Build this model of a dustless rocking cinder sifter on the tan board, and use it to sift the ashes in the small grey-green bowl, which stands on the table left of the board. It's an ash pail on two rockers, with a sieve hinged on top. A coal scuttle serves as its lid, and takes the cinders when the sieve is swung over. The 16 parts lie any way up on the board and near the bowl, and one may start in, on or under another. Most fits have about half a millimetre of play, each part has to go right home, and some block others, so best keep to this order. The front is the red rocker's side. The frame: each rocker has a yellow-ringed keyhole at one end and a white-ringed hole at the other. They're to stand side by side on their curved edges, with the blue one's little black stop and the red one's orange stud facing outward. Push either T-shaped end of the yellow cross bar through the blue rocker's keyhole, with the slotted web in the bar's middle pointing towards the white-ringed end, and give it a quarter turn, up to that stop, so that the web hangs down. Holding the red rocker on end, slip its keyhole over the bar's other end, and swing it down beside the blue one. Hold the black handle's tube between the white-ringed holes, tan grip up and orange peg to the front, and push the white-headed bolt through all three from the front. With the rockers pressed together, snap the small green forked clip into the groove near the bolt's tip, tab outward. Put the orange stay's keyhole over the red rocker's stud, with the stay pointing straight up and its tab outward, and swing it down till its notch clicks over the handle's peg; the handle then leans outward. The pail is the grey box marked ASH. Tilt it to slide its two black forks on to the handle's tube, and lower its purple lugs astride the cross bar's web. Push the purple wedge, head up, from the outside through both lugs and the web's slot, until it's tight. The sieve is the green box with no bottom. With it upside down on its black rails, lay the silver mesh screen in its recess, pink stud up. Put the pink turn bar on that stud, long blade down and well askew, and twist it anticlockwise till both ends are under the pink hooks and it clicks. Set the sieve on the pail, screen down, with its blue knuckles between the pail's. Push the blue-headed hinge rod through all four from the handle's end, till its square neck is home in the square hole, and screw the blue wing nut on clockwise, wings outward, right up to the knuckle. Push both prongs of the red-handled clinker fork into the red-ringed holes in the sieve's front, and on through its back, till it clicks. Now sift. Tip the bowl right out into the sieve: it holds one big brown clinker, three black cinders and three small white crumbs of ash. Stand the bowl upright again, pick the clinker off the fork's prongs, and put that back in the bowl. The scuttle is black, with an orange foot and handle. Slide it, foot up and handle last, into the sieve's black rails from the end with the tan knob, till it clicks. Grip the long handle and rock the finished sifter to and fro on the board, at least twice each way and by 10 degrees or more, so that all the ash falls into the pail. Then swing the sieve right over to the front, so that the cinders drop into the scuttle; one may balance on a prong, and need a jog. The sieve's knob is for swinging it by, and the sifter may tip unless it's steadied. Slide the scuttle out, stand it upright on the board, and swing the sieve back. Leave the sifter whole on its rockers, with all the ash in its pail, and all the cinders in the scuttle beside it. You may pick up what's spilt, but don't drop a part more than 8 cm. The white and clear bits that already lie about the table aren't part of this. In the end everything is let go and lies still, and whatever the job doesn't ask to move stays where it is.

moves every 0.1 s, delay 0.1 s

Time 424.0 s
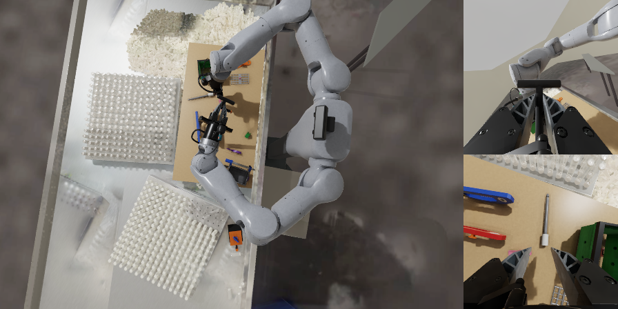C586 R476761348476597491475503597035e557689397 L490710320528504596583549474012e522679205

R497499502e496491495
Re499494498
hold
hold
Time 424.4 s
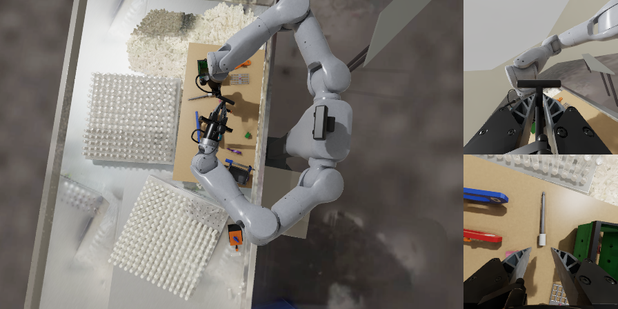C586 R475761349478597494477501597035e554686395 L490710320528504596583549474012e522679205

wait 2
R497511500501501500500
R495523500
R497529499500501499500
R498527499e490500493
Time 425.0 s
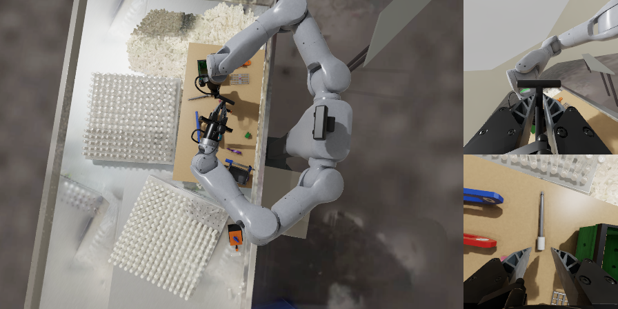C586 R473766349477597495478500597035e553687394 L490710320528504596583549474012e522679205

R498520498e491495493
R497512500
R498505500
R500503500
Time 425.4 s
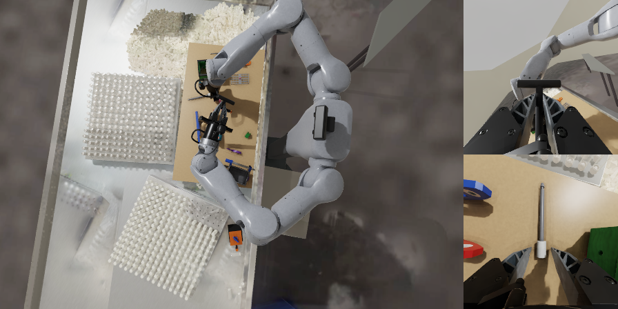C586 R472773349478597495478500598035e550687393 L490710320528504596583549474012e522679205

hold
hold
hold
R501501500500501499466
R501501500500501499466
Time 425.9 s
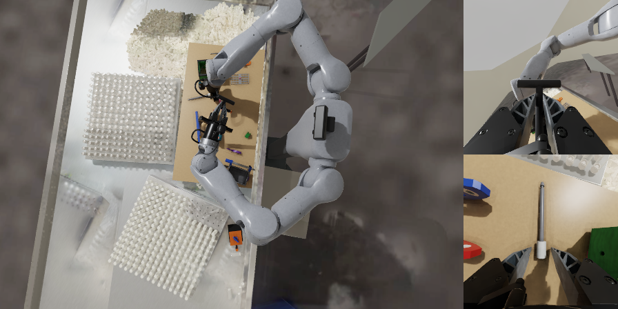C586 R472773349478597495478500598028e550688393 L490710320528504596583549474012e522679205

R500500500500500500480
R500500500500500500486
R500500500500500500486
R500500500500500500486
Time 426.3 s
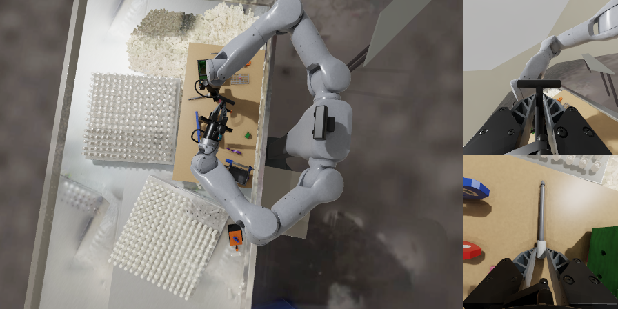C586 R472773349478597495479500598015e550687393 L490710320528504596583549474012e522678206

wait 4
R501489500 L496509500492499501490
R502479499 L491517499485498502490
R513467489494499499490 L485525497476496504490
R524460480489498498490 L480533495469495504490
R541464487482500497490e542489521 L477536495465495505490
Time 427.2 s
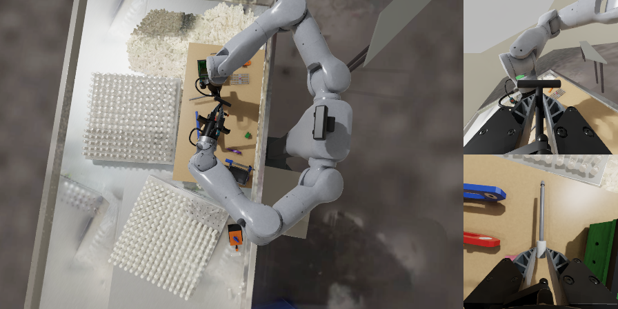C586 R476765345481598489478506597015e554685394 L486720319524530593584542465012e523673209

R555472496478501496490e559503530 L475538495463494506490e498476536
R563485510475504495490 L476539495462494506490e496480544
R564493514472507496490 L477537496463494505490
R552506491473509498490 L477538497462495505490
